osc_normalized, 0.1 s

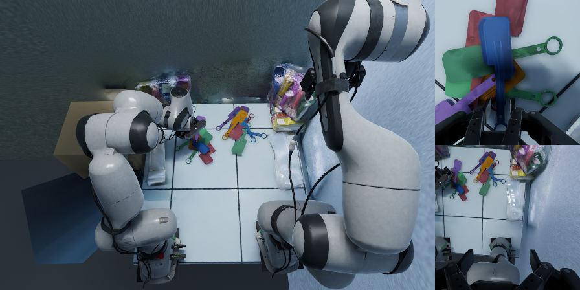R 270 -321 614, 0 0 -100, 0 -100 0, 90. L 526 120 29, -1 -1 -100, -64 77 0, 36. Camera -171 4 1183, 48 -2 -88, -7 -100 -1

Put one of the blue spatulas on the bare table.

[0.000, 0.000, 0.000, 0.000, 0.000, 0.000, -1.00, 0.000, 0.000, 0.000, 0.000, 0.000, 0.000, 0.20]
